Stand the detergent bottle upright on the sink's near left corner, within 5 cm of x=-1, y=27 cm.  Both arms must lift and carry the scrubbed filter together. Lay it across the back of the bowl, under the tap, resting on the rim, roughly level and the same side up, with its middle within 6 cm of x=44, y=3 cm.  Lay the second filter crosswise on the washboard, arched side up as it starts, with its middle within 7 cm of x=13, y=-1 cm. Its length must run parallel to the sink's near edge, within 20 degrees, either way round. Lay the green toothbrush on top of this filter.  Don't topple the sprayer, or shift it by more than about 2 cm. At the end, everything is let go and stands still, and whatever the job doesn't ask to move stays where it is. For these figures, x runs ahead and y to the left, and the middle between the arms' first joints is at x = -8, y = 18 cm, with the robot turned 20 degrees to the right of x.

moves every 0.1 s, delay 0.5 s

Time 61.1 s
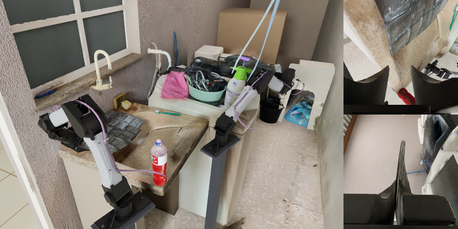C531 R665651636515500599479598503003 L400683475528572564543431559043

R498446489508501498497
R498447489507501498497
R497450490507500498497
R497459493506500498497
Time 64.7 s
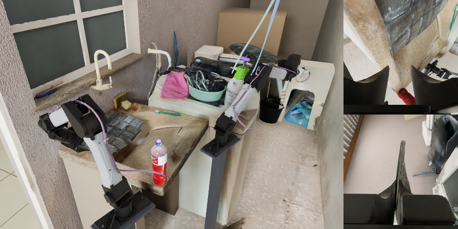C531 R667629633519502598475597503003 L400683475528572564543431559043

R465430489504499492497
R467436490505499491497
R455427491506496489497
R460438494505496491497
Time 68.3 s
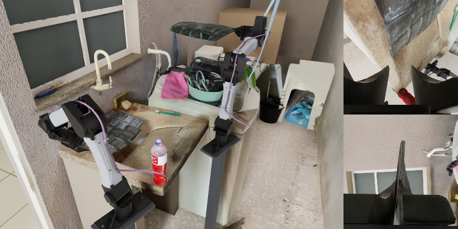C531 R584580620466500594490599497003 L400683475528572564543431559043

R449504473500486495497
R454508477500487495497
R458516481498488494497
R460521484496488494497
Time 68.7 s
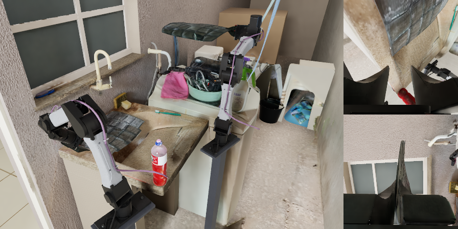C531 R571578614455500590492600496003 L400683475528572564543431559043

R460523484497488493497
R470514485500491494497
R470514483500490493497
R468516481499489493497
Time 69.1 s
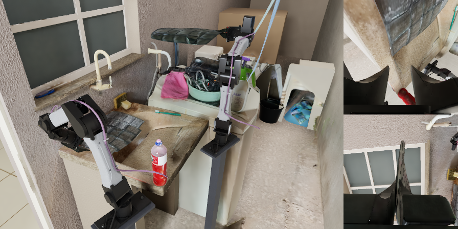C531 R557582609444505583495599490003 L400683475528572564543431559043

R463521479499487493497
R472514482501490494497
R473515480500490494497
R470516477499489494497
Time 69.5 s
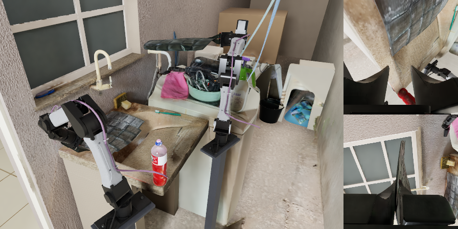C531 R548590607436514576499598482003 L400683475528572564543431559043

R465521474498487493497
R474514478501490494497
R476513476502490494497
R474515472500488494497
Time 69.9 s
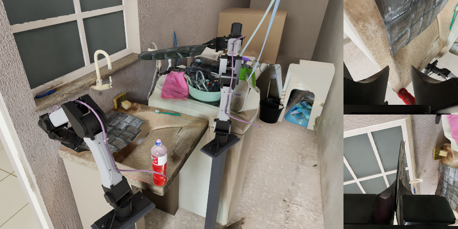C531 R539599604429522567506597476003 L400683475528572564543431559043

R469519467499486494497
R477511474502489495497
R479512473501488495497
R478514468500487495497
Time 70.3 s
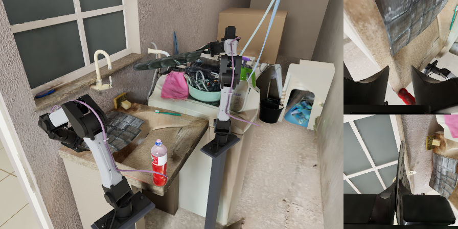C531 R530607599423530557515594470003 L400683475528572564543431559043

R473517464499484495497
R480511472501488497497
R482510470502488497497
R482512465500486496497
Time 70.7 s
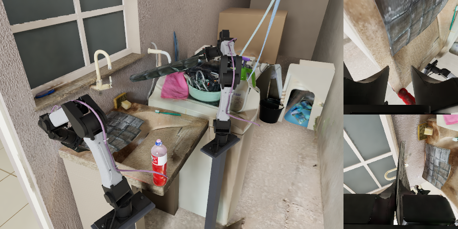C531 R523614593419537546523592467003 L400683475528572564543431559043

R478514459499484496497
R479514458501482496497
R481515456500482496497
R484513457500483497497
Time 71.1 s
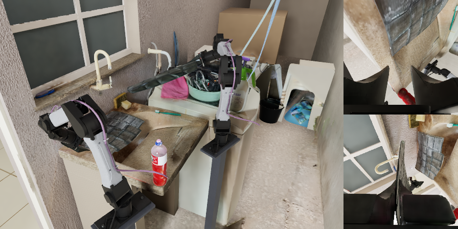C531 R516622585416544533532588466003 L400683475528572564543431559043

R483515459501481498497
R482518460501479498497
R485514468501482499497
R483520478501482501497
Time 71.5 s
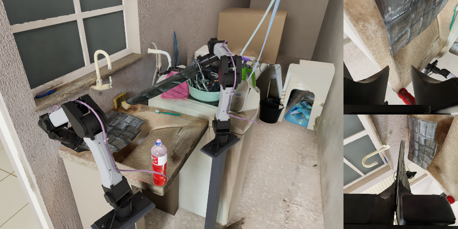C531 R510628574415550516543584466003 L400683475528572564543431559043

R481528485500480501497
R482526487499482501497
R481527489499482503497
R480527489500482505497
